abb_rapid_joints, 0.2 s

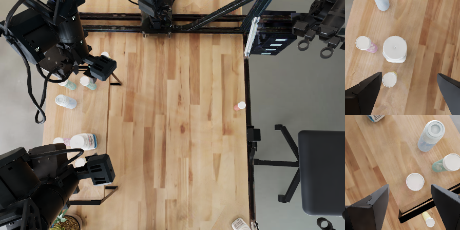R joints -32 89 89 -66 -2 -5, 176 -152 235, 17 36 -92, 90 -44 0, 52. L joints 27 106 117 -78 4 12, 155 73 269, 8 -39 -92, -98 -20 0, 69. Camera -65 21 730, 0 -13 -99, -100 -1 0
T_ROB_R: MoveAbsJ [-32.3,88.8,88.7,-66.4,-1.7,-5.1], vmax, fine, tool0;
T_ROB_R: g_MoveTo 52.3;
T_ROB_L: MoveAbsJ [27.4,106.0,116.7,-77.7,4.4,11.6], vmax, fine, tool0;
T_ROB_L: g_MoveTo 69.1;

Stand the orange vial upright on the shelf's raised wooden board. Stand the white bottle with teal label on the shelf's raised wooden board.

T_ROB_R: MoveAbsJ [-27.9,84.6,89.5,-71.5,-2.5,-7.4], vmax, fine, tool0;
T_ROB_R: g_MoveTo 54.4;
T_ROB_L: MoveAbsJ [25.1,94.4,106.0,-80.4,10.0,25.3], vmax, fine, tool0;
T_ROB_L: g_MoveTo 69.6;
